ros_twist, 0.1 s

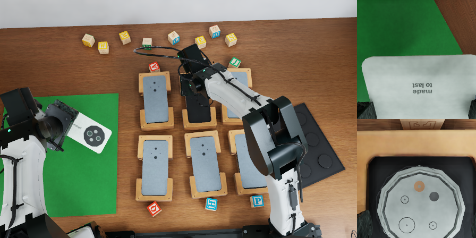R 472 -50 46, 43 1 -90, 3 -100 0, 61. L 321 321 145, 49 -10 -87, 71 -53 46, 73. Camera 17 32 916, 36 -2 -93, -4 -100 0

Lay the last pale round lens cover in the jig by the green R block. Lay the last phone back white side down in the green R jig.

right_twist: {linear: {x: -0.012, y: -0.008, z: 0.084}, angular: {x: 0.05, y: 0.06, z: -0.06}}
right_gripper: {position: 0.068}
left_twist: {linear: {x: 0.115, y: -0.133, z: 0.070}, angular: {x: 0.21, y: -0.77, z: -0.96}}
left_gripper: {position: 0.062}
